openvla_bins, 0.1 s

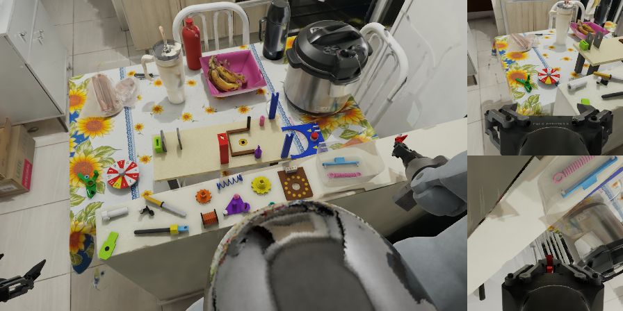R 476 -32 897, 18 -37 91, -83 -55 -6, 10. L -478 232 708, 11 -35 93, 99 10 -8, 102. Camera 1019, 0 -53 -85

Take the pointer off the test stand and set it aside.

138 135 138 129 138 115 0 128 128 128 128 128 128 255
